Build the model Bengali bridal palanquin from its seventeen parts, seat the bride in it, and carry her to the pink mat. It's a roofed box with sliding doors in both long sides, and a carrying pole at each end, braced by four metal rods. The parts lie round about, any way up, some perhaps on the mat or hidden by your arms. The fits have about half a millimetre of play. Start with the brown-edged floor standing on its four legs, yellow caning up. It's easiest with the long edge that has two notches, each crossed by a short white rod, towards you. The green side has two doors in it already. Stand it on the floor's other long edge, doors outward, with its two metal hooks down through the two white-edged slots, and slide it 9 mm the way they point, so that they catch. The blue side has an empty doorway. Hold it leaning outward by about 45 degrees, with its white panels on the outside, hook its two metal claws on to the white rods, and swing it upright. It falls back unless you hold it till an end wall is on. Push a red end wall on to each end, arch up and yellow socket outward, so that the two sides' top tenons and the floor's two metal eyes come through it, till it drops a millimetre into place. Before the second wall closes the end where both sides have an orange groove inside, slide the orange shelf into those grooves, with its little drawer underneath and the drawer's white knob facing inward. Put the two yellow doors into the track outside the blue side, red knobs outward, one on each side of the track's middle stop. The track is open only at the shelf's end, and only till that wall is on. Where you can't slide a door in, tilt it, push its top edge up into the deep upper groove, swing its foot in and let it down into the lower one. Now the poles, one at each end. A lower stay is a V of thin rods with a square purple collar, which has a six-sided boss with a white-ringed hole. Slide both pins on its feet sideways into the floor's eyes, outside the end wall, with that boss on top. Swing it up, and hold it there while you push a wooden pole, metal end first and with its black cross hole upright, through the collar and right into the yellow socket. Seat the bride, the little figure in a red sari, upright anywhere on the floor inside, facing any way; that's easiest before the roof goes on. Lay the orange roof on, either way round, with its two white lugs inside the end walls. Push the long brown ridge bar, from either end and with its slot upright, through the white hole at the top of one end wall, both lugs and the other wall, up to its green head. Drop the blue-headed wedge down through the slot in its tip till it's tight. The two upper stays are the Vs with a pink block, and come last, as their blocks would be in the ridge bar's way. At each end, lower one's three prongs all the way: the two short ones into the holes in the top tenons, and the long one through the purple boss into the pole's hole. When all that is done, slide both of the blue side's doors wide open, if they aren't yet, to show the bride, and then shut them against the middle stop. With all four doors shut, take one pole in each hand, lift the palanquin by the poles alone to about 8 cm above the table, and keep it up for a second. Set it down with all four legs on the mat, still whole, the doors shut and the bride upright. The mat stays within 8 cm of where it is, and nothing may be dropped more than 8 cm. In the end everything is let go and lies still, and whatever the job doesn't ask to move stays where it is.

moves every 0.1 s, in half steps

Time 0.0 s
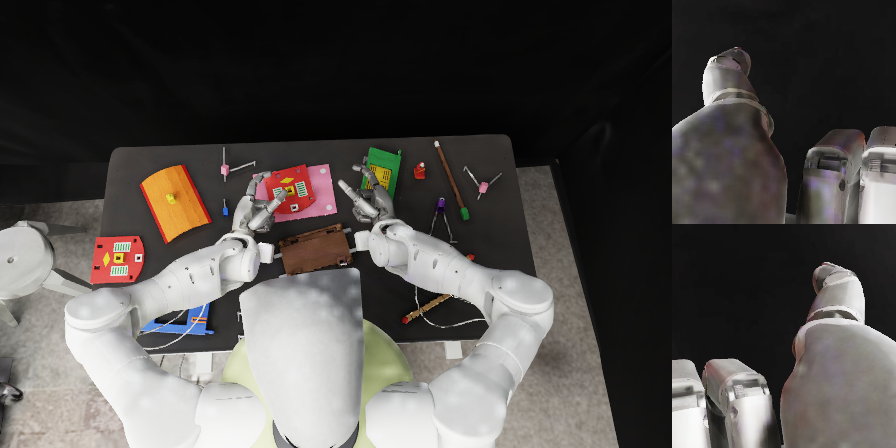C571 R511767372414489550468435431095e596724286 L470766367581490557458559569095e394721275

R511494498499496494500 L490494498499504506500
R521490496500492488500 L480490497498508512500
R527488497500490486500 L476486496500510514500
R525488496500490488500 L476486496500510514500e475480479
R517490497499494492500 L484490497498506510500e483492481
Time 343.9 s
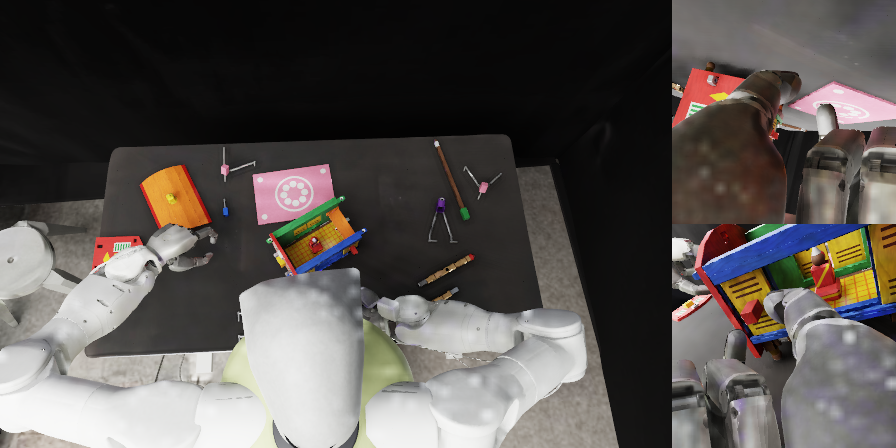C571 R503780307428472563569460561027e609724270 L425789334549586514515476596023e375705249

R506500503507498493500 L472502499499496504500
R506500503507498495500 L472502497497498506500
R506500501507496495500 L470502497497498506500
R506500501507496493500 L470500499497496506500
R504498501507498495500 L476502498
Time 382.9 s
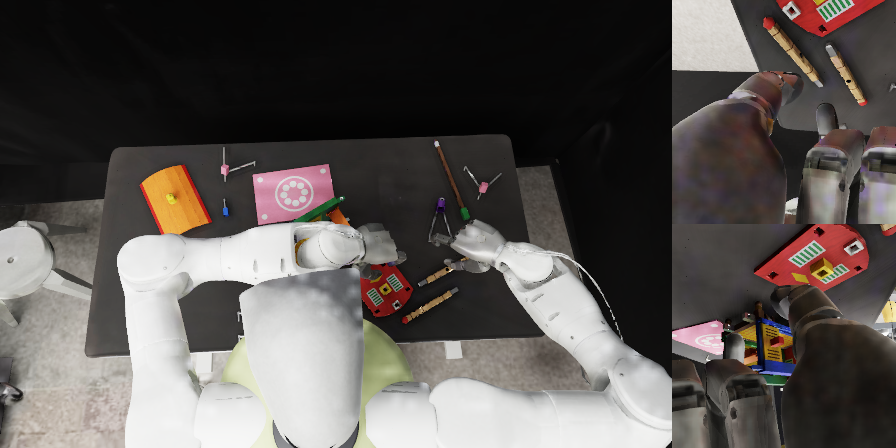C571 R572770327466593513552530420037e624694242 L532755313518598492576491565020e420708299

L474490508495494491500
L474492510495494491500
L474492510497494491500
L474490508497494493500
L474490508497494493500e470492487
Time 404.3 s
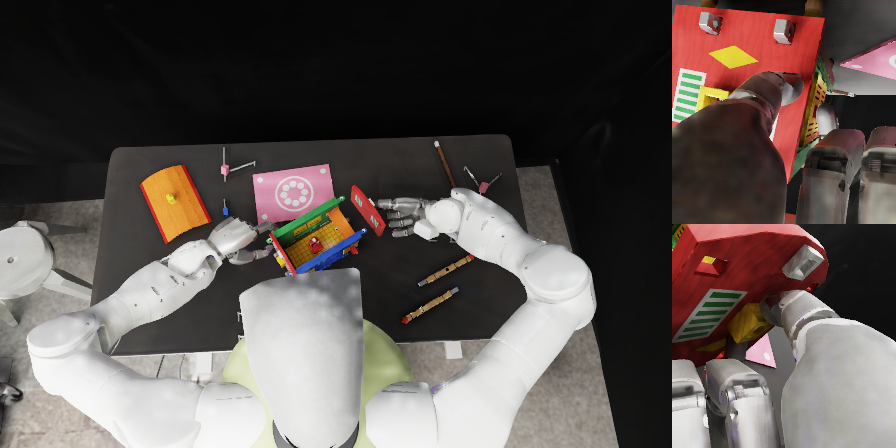C571 R528771356400502499498400492022e601697290 L465787339567573516520462590020e384717263

R497524506493504503490
R495520505494504501490
R495516505494504501490
R495516505496504501490
R495514503496504501490
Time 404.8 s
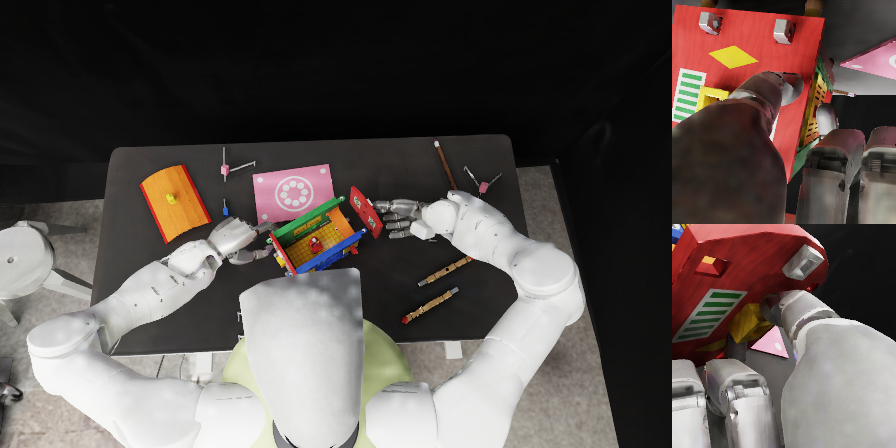C571 R527776357400501502499400497022e598701292 L465787339567573516520462590020e384717263

R497512504e486496512
R497512504498502502490e483494513
R495508505498502502490
R497508504498504502490
R498506502
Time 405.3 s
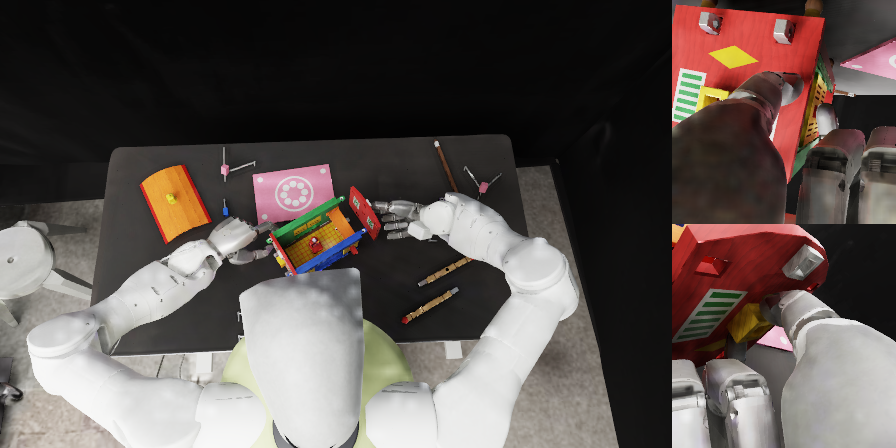C571 R527780358400500504500400500022e596701294 L465787339567573516520462590020e384717263

R496502499
R494500499
R494500499
R492500499
R492500497e490490508
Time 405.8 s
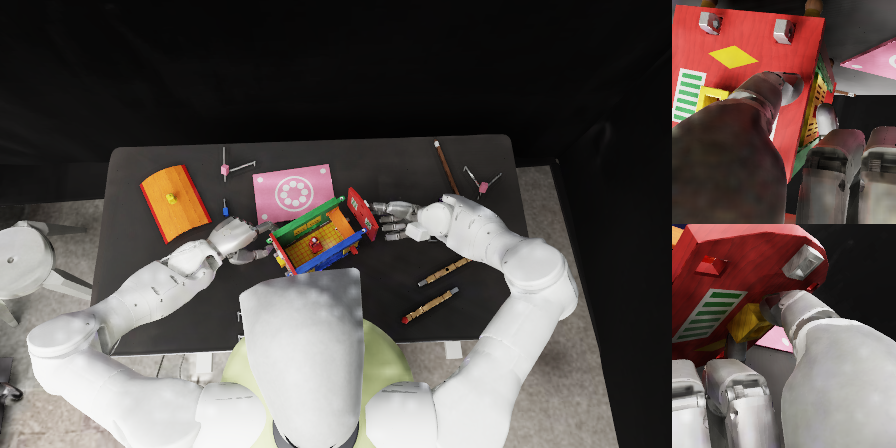C571 R525780357400500505500400500022e596701294 L465787339567573516520462590020e384717263

R494500497498500500490e490490508
R492500499
R492500499
R492500499
R494500499
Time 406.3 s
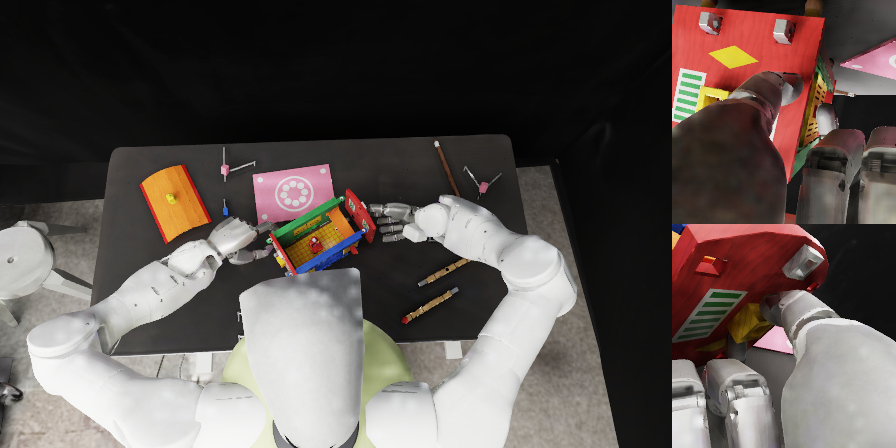C571 R524780356400501505499400501022e594700295 L465787339567573516520462590020e384717263

R494500497
R494500497
hold
hold
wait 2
R496500499
